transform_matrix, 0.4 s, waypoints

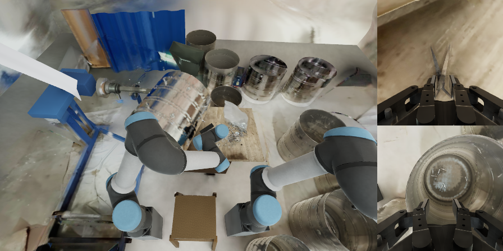R 13 -857 69, 0 0 -100, -22 -98 0, 40. L 458 -95 22, 28 20 -94, 58 -81 0, 21. Camera -126 40 1070, 57 -2 -82, -3 -100 0
right matrix: 0.976 -0.219 0.002 0.013 -0.219 -0.976 0.001 -0.857 0.001 -0.001 -1.000 0.069; gripper: 0.040
left matrix: 0.761 0.585 0.282 0.458 0.550 -0.811 0.198 -0.095 0.344 0.005 -0.939 0.022; gripper: 0.021

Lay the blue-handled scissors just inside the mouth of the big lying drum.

right matrix: 0.976 -0.219 0.002 0.014 -0.219 -0.976 0.002 -0.857 0.002 -0.002 -1.000 0.069
left matrix: 0.761 0.584 0.281 0.458 0.550 -0.811 0.197 -0.095 0.343 0.004 -0.939 0.022; gripper: 0.022
